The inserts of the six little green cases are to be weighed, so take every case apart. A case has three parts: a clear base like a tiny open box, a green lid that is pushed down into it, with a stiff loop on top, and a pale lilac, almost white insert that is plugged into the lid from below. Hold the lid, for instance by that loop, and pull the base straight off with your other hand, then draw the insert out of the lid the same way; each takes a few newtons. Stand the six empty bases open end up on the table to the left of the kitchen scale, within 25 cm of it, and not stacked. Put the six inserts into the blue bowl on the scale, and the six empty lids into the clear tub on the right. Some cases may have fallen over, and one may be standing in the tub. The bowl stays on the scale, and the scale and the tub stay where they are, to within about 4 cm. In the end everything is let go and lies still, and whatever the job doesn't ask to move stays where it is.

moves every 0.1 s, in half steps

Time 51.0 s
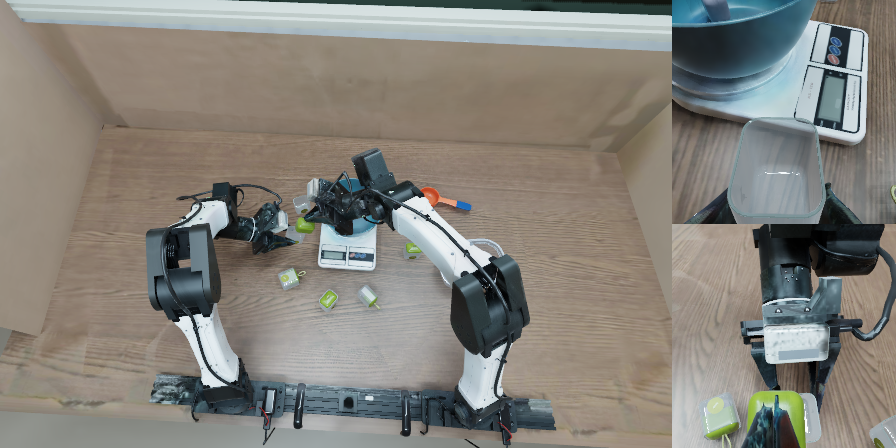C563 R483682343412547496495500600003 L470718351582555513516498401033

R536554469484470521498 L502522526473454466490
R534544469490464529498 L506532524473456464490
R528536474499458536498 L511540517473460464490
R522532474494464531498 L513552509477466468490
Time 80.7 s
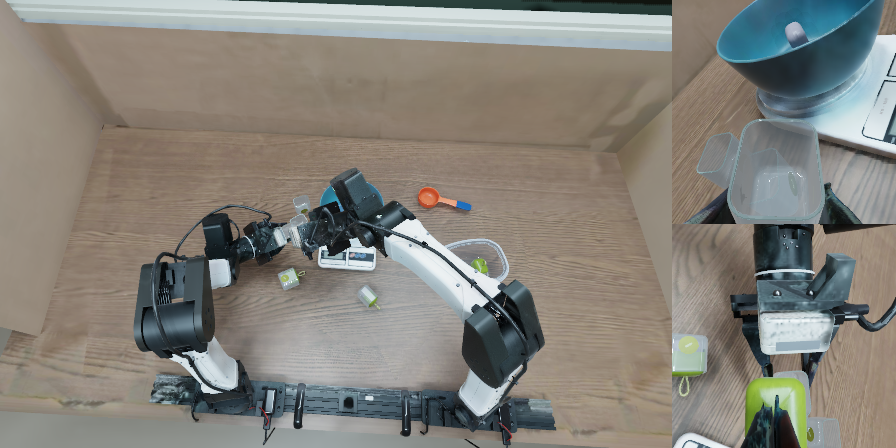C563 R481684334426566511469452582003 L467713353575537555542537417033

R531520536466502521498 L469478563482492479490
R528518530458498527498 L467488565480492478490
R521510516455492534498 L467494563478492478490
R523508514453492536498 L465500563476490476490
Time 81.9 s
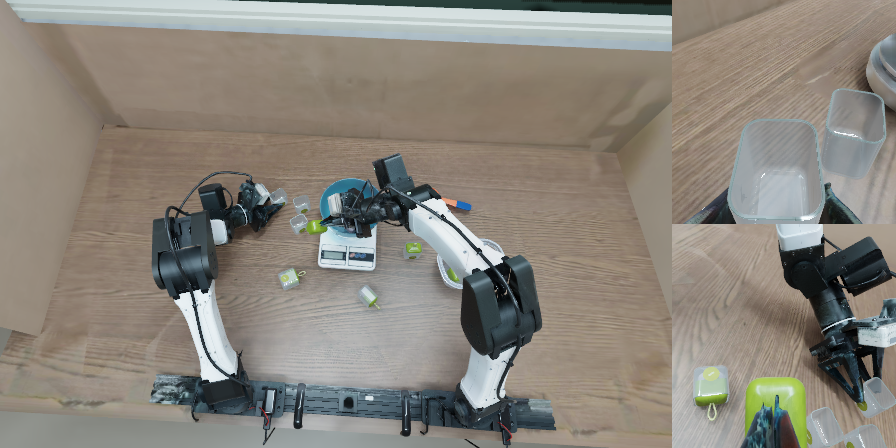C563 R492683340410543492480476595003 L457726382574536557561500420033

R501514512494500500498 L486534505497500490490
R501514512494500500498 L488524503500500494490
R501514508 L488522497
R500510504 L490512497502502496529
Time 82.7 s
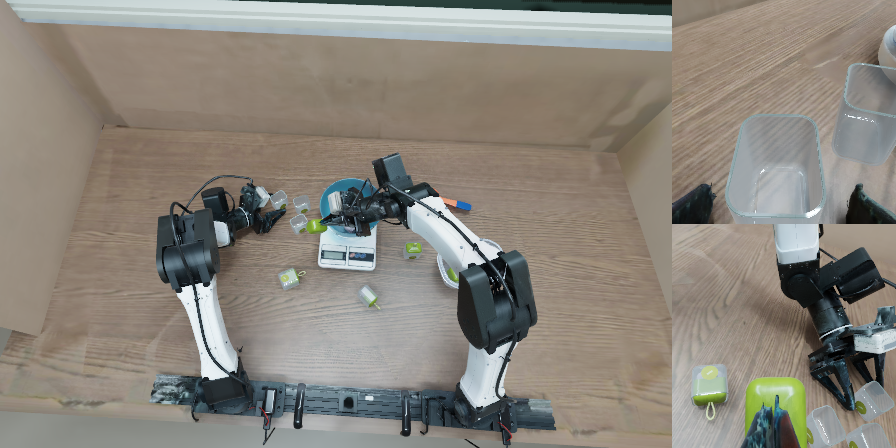C563 R492685342410542490480478596003 L456732383574535557561498421061

L488500495
L485484483506506500500
L485466469512510501500
L481438469519512507500
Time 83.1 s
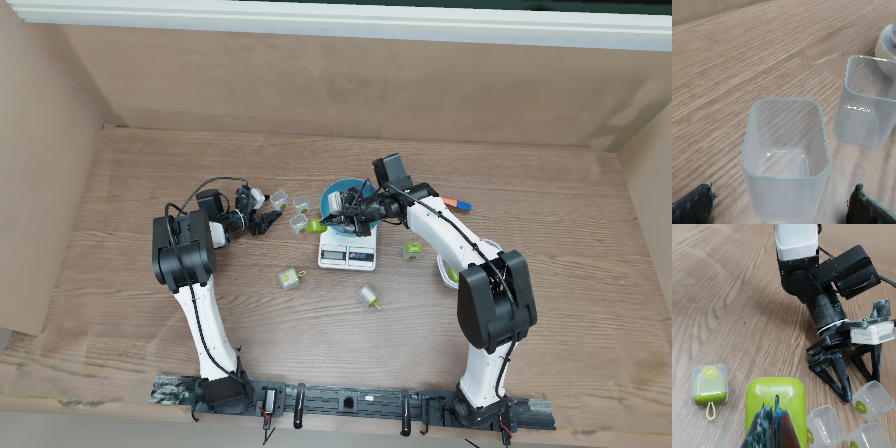C563 R492685342410542490480479596003 L453732381576534556560496420061

L478410474523512508500
L475384486529512512500
L481398491529512512500
L508416473523516510500
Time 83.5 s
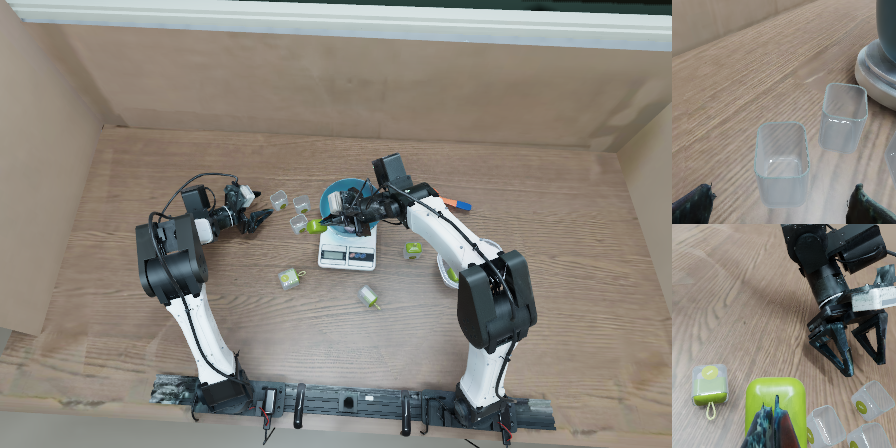C563 R492685342410542490480479596003 L450722378577533554557501418061

L531428457519520509500
L542428448517522509500
L551436436517524509500
L558448429517524509500
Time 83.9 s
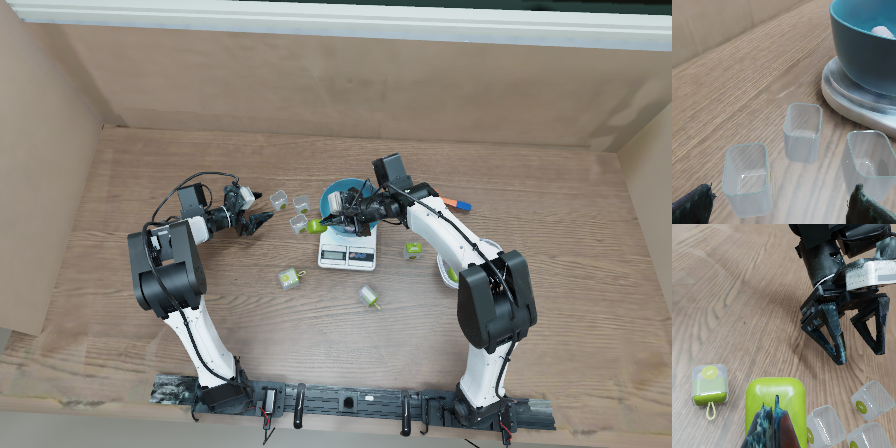C563 R492685342410542490480479596003 L453714370580534549551504414061

L566452426519526509500
L566450428519526509500
L564446429521526510500
L562446429523524510500
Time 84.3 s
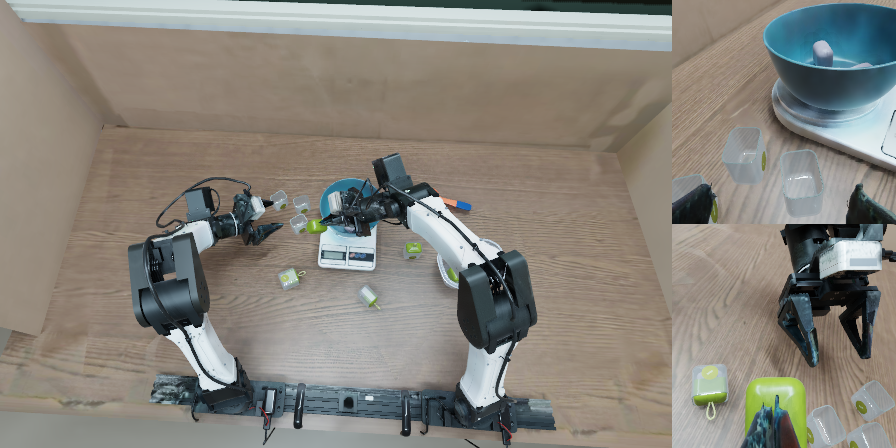C563 R492685342410542490480479596003 L461709362584535542542507410061

L562446429523524508500
L562450427519524509500
L562454427515524507500
L560456427515522507500
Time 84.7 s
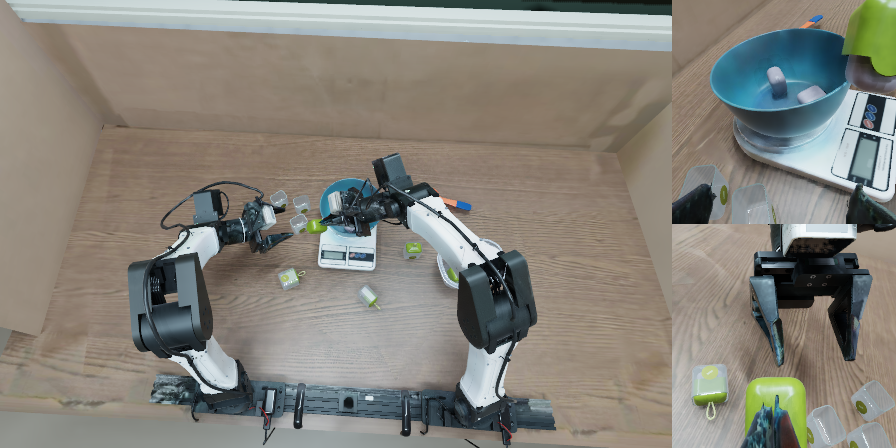C563 R492685342410542490480479596003 L469702352587536535532513406061

L561464433512520505500
L559472441508516505500
L548482452502512504500
L542498469500508504500
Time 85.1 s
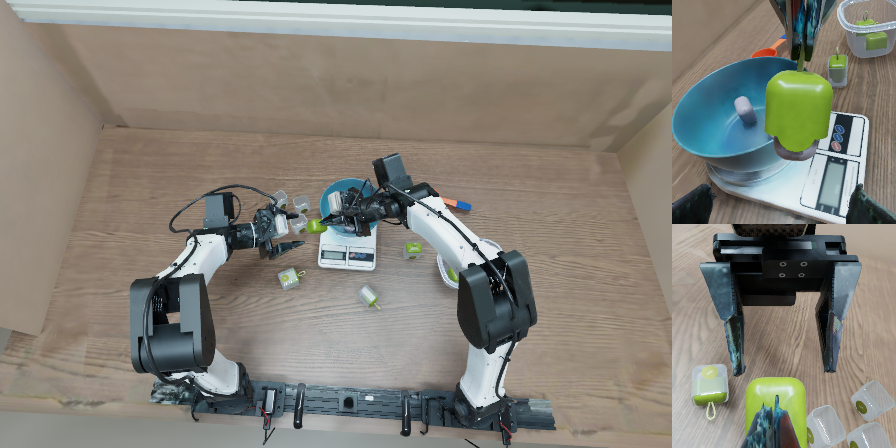C563 R492685342410542490480479596003 L478697344589536528523519404061

L535510481498504504500
L535516485496504502500
L529516486492502503500
L525518486492500503500
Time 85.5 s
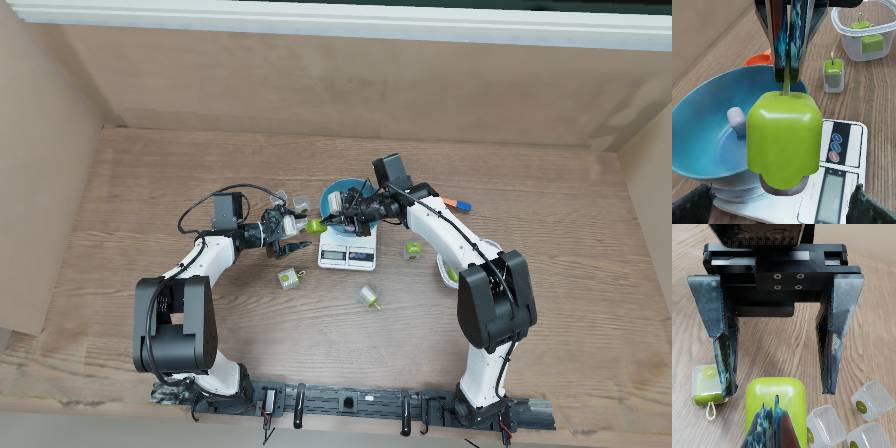C563 R492685342410542490480479596003 L482697345589536527521521404061

L519520484492500503500
L517518489494500502500
L517512493498500502500
L520510494500500502500
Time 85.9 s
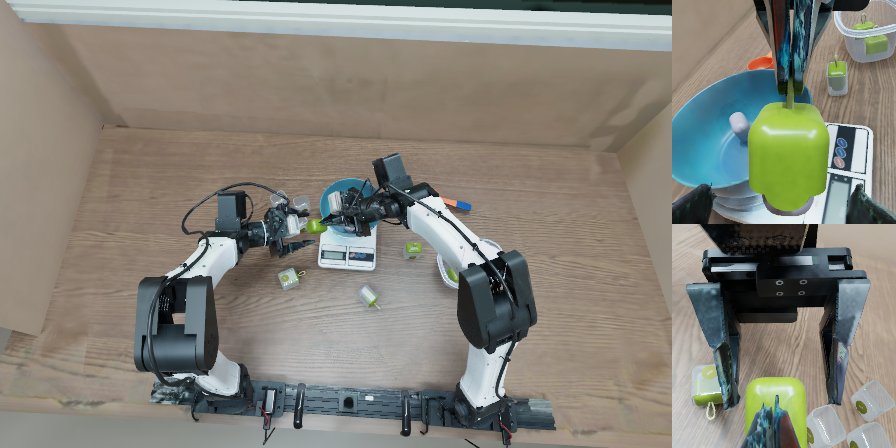C563 R492685342410542490480479596003 L484697346589535528521523405061

L517514493
L513518489494500502500
L509518487492500503500
L509518485494500502500
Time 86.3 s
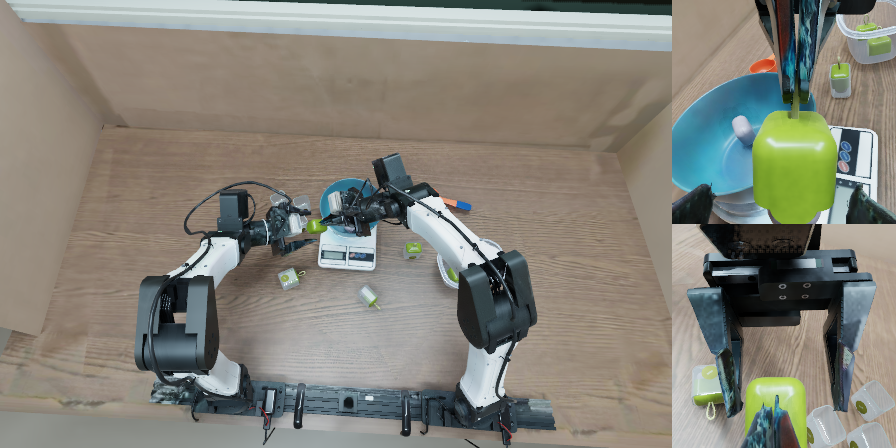C563 R492685342410542490480479596003 L485697346589535528521524405061

L509516485494500502500
L509516485494500502500
L509516485494502502500
L507512489
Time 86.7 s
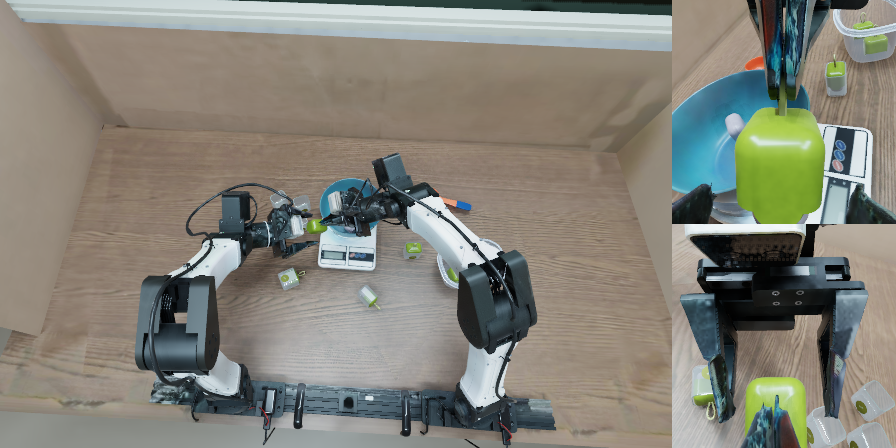C563 R492685342410542490480479596003 L485698345589536528521522405061

L504506494
L502506494
L500502496
hold
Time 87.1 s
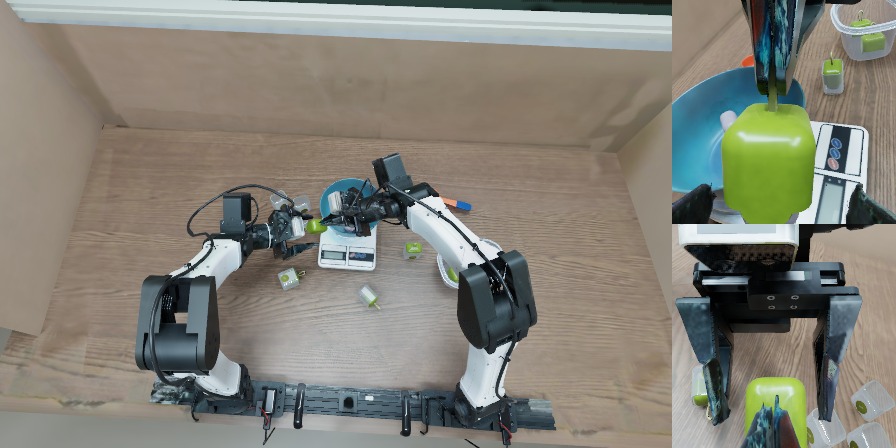C563 R492685342410542490480479596003 L486699344589536527520521404061

hold
hold
hold
L500498500502500500460
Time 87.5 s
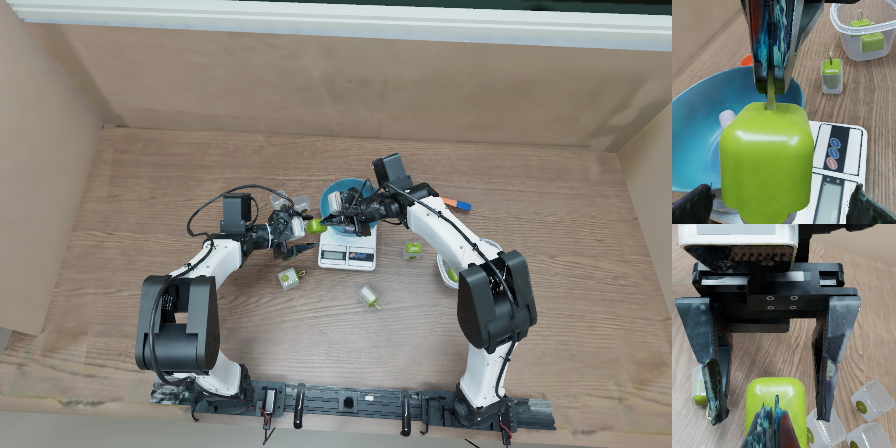C563 R492685342410542490480479596003 L486699344589537527520520404050

L500498500502500500460
L500498500502500500461
L502496498502500500478
L502496498502500500480
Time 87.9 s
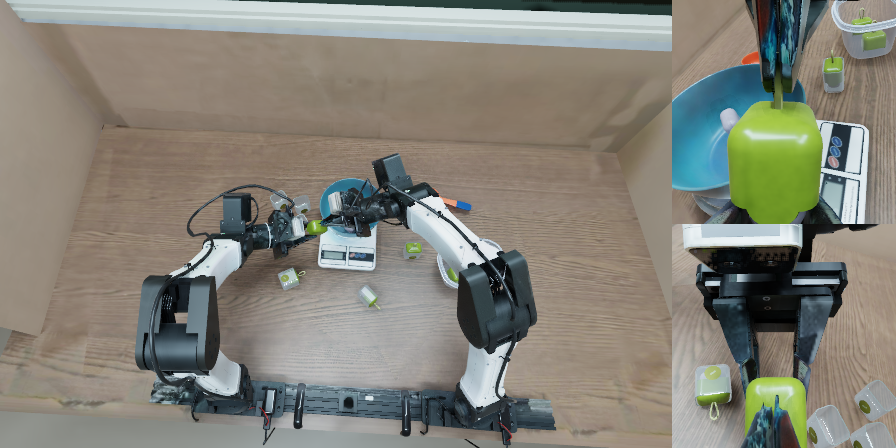C563 R492685342410542490480480596003 L486699345589537527521521404021

L502498498500500500480
L502496498500500500480
hold
hold
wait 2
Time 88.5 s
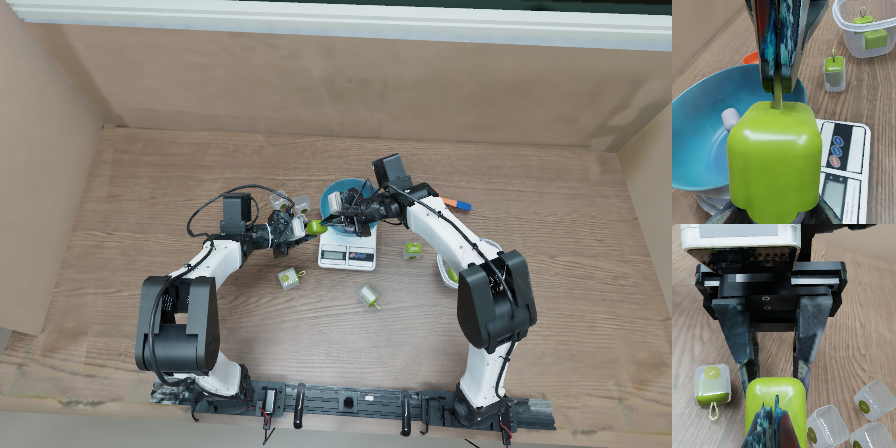C563 R492685342410542490480480596003 L485699345588537528521522405021

hold
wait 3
R504476504506500505498 L494520496494498500490
R507450507511500509498 L484542497486492505490
R510438505511498511498 L480550498485490507490
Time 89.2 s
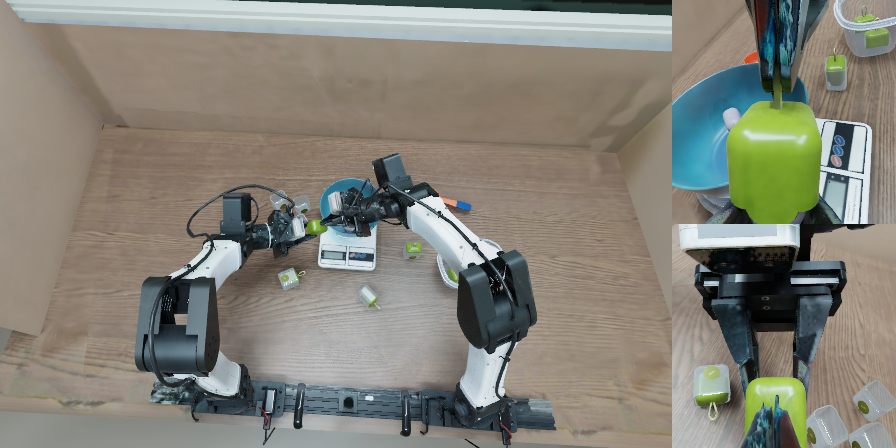C563 R492685342410542490480479596003 L485699345588537528521522405021

R514424503513498513498 L474560500483488511490
R522410502515496515498 L472562500485488511490
R530394502519496516498 L472560504487488511490
R538384503517500515498 L470564506485486511490
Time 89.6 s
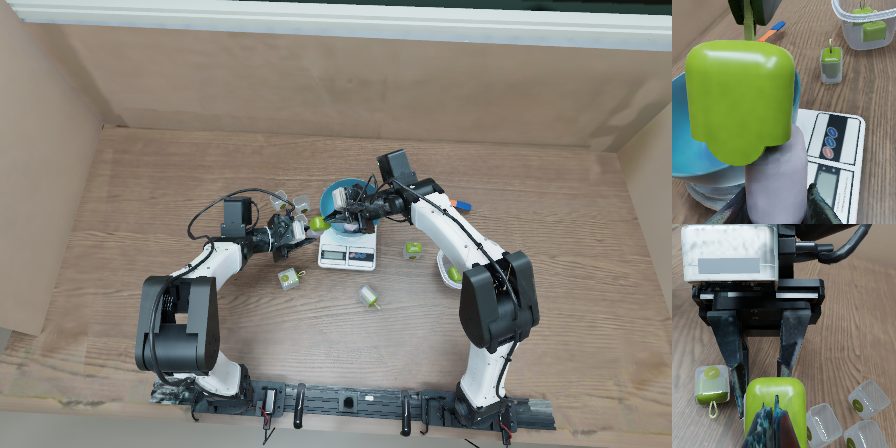C563 R495681343409541492481478596003 L485703343587540528522518404021

R538392495509502509498 L471554510487488509490
R537436467494508502498 L478526520493488511490
R544474450486516499498 L484508521495486510490
R561494439480526496498 L489488533497482512490
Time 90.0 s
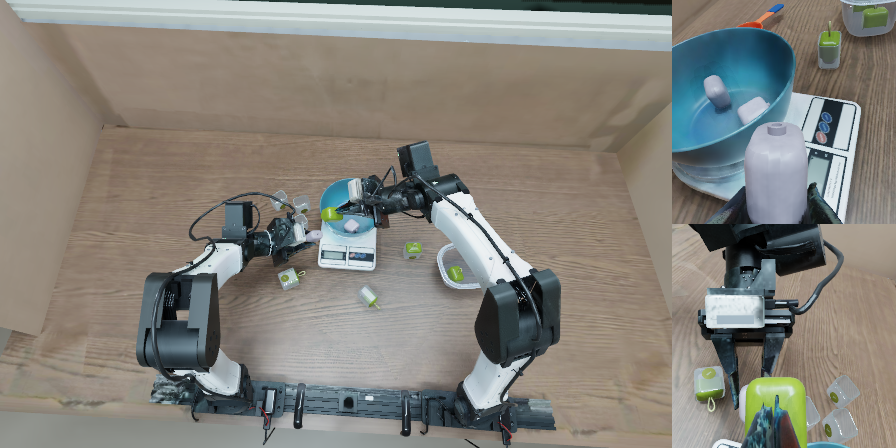C563 R502672341409541498488477596003 L484706343585544528524514404021

R573502440477532492498 L490468545499478514490
R578502446477536492498 L496454550499474516490
R578500452479538492498 L499448556497470516490
R577500458479538492498 L498454554493468517490
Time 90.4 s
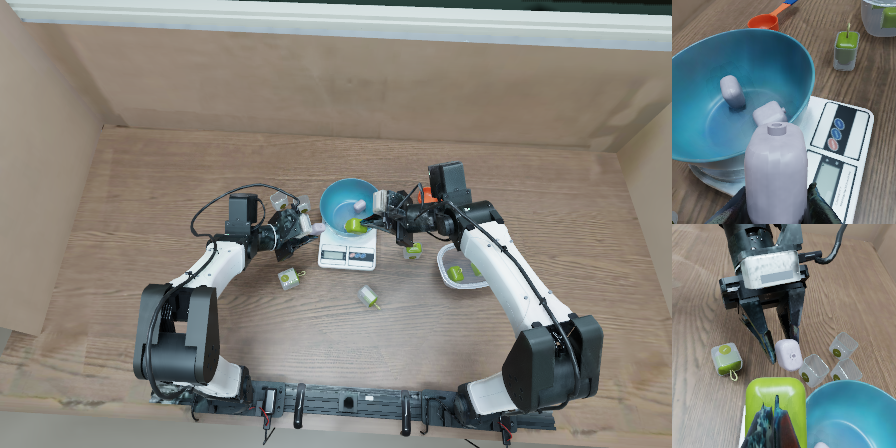C563 R515671334412545513506483598003 L486701345580550533531512406021

R579502461479540492498 L498460552489466517490
R581508463477540492498 L498464554489464517490
R581512463475538492498 L499462556491464517490
R582512469475538492498 L499474558489464519490
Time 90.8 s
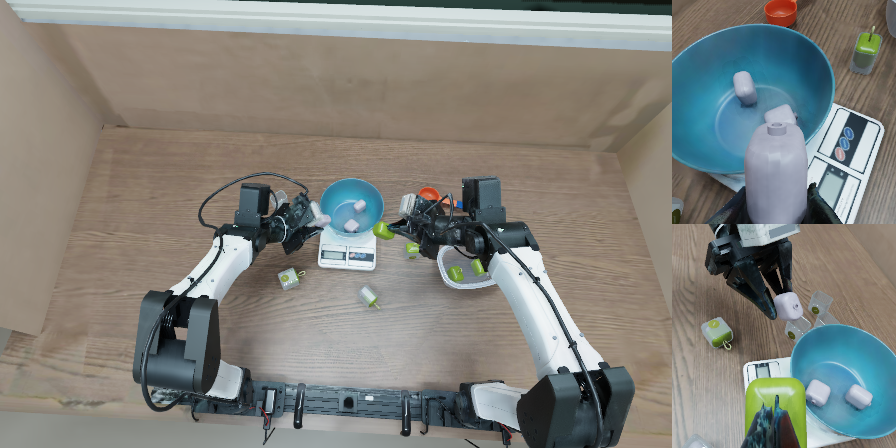C563 R528670331419551528527489596003 L489698348572559536541506409021

R582514471475538492498 L501484560486464519490
R582514473477538492498 L501490562486464519490
R582514475477538492498 L501498562484464519490
R581504479481538491498 L501506562484462519490
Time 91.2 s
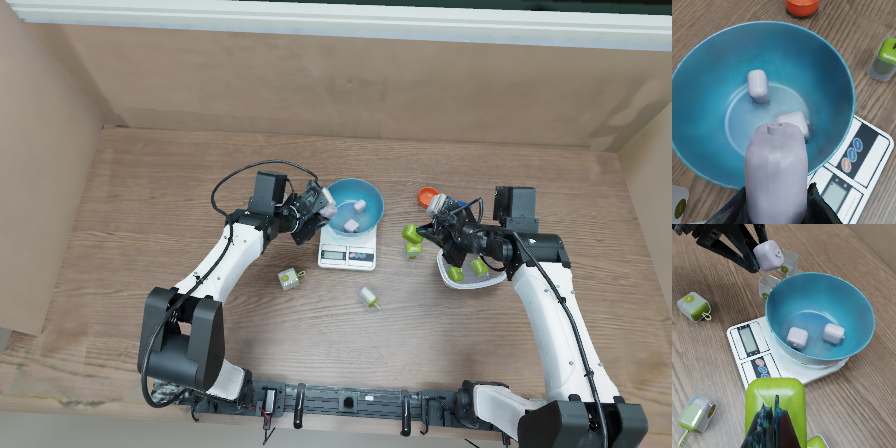C563 R543671329429558540547496588003 L492696352562568538551501414021

R581496483483536491498 L503504564486462519490
R581490485485538491498 L503502566487464519490
R583484489487538491498 L503502568487464519490
R583488489487542491498 L503502568487464519490
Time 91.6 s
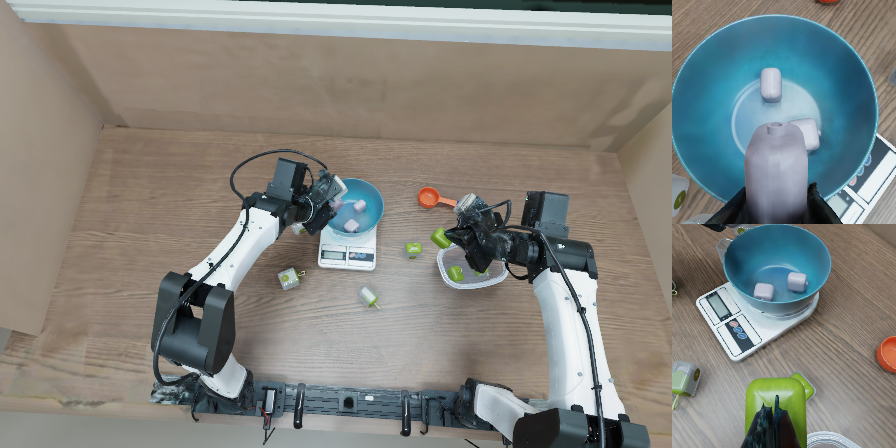C563 R557671328443566548565501576003 L496696356552577537561497421021

R583496489485544491498 L505502568489464519490
R573520488477542494498 L505502566489464519490
R565540491473540494498 L505504566489464519490
R558556495472540496498 L505506566491464519490
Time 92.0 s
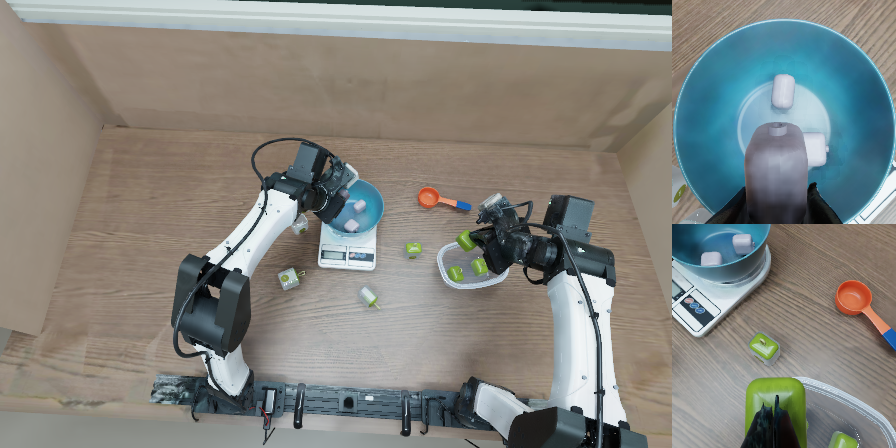C563 R570674328458574553580502560003 L500696361541584535570495429021

R556572495470542496498 L507506568491464519490
R550588500470544496498 L509512565491466519490
R542598499469546494498 L509516565491466519490
R538600501469544494498 L505532560491470517490
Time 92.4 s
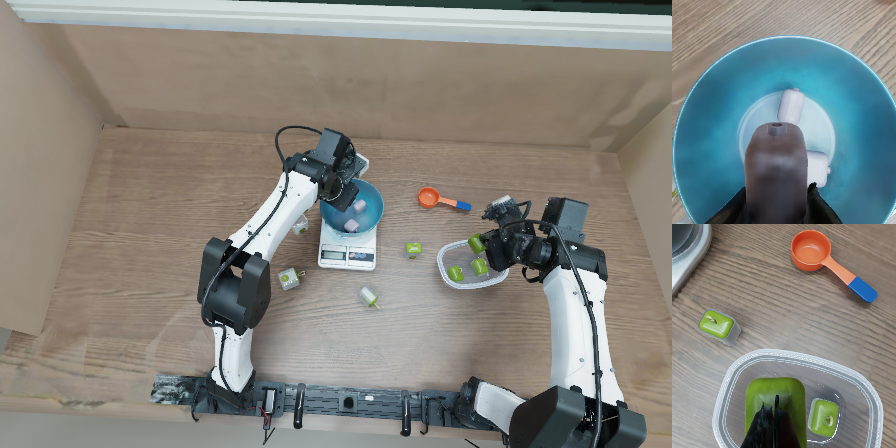C563 R579685332473580553591503541003 L505697366531590531578495438021

R536600501469544494498 L503542556493474517490
R526602500474536496498 L491562541493480515490
R518606497478530498498 L482576530493484515490
R507604485480520500498 L480572522497488512490
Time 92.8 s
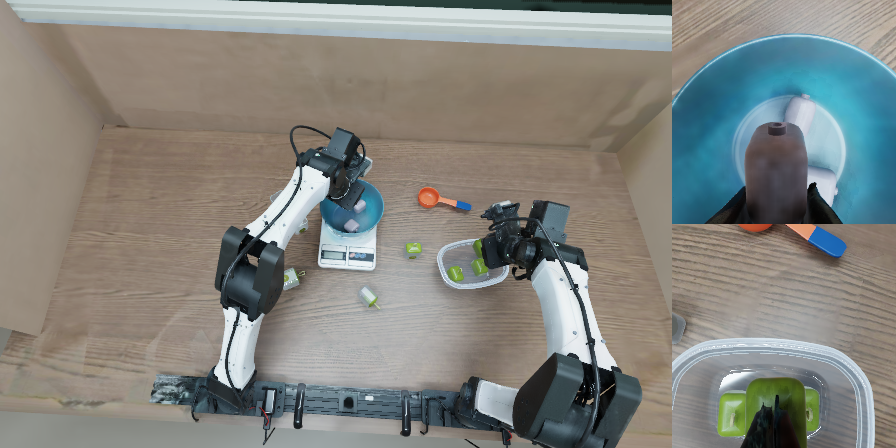C563 R585696335486585551597501525003 L506703369525593527582494443021

R496594478482512501498 L480568520499490512490
R490580475486506503498 L479564516499490512490
R486566477488502503498 L481554518499492510490
R484558477490500505498 L481546518501492510490
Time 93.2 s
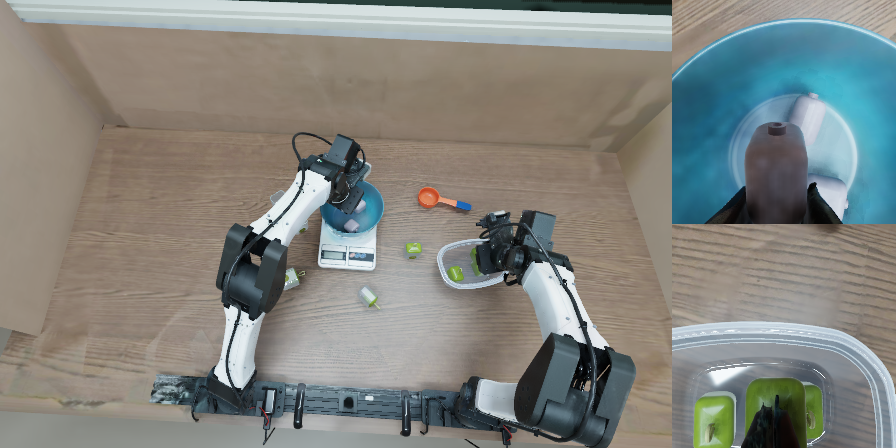C563 R586708335489587549598501520003 L506708369524593528583495444021

R482552479490500505498 L484540519501492508490
R482546477490500505498 L482538520501492508490
R482542479490500505498 L484534519503494508490
R482538479490498505498 L483536517501494510490
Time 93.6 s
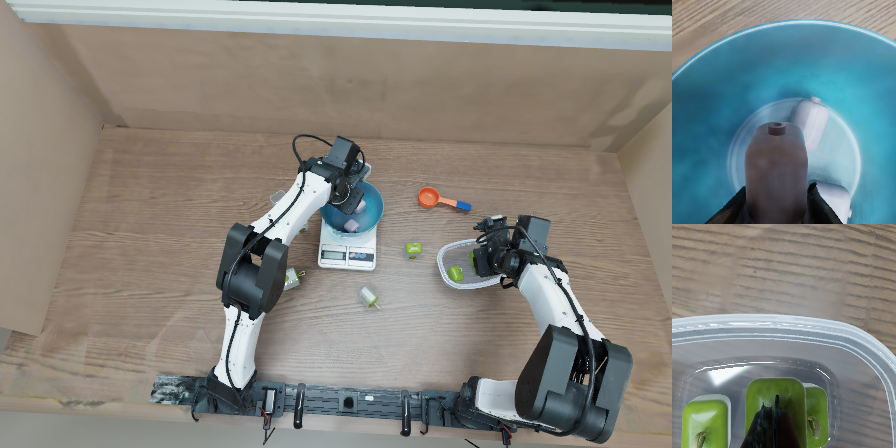C563 R587712335490587549598501519003 L506710370525593528583495444021

R483530485494498504498 L484532519501494508490
R485524491498498502498 L486526523505494508490
R485520493500498502498 L486526525505494508490
R483520487 L484528521503494508490
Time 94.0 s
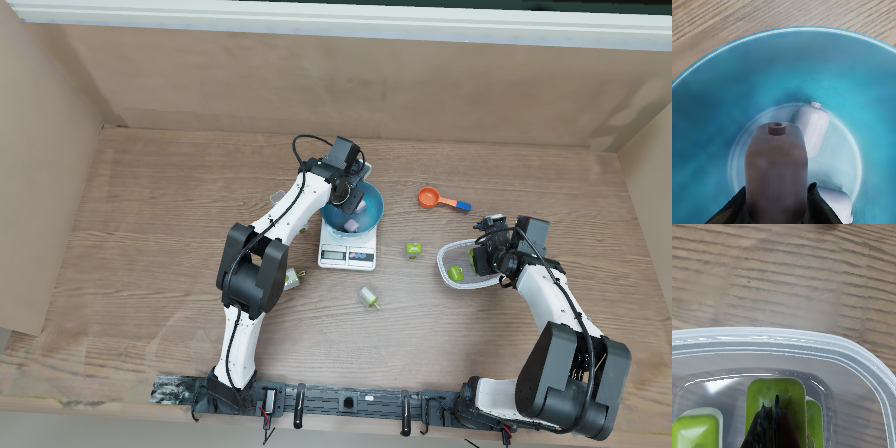C563 R587713337491585552598499519003 L506710370525592530583495444021

R480522482492498505498 L484528519501494508490
R480522480492498505498 L484528519501494508490
R480522482492498505498 L484528519501494508490
R480522480492498505498 L484528519501494510490
R480520482492498505498 L484528519501494510490
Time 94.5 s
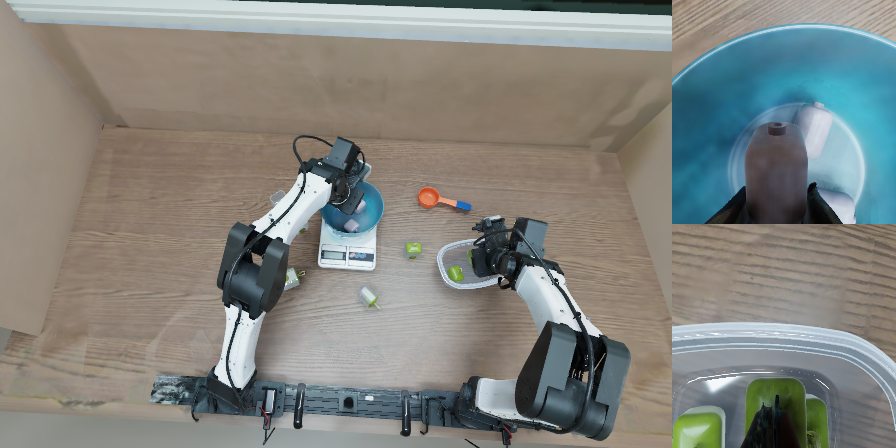C563 R586714336490585551598500519003 L506712371524593529583496444021

R487516485494498502498 L486520519503494508490
R491508491 L489504517504494504490
R496506494 L493492515506496502490
R498502496 L497490510
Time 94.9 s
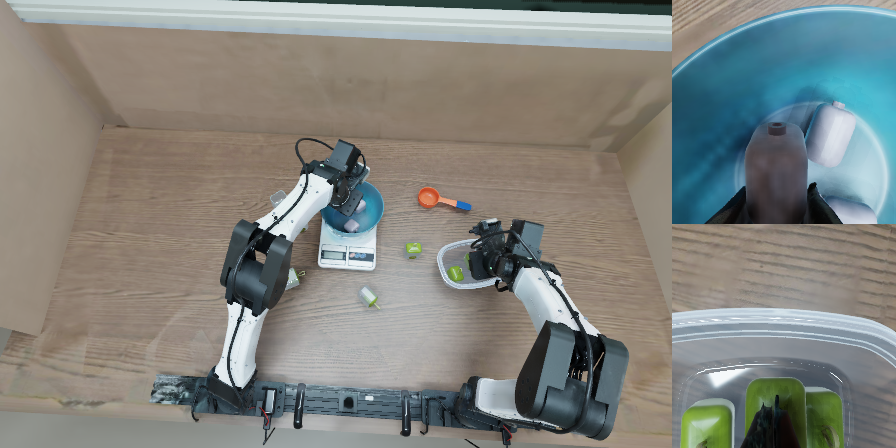C563 R585716335489586550598501520003 L505714372521593530584499446021

L498492506
L500492504
L500494502
L500496502
L500496502
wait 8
R500498500500500500515 L500498500500500498515
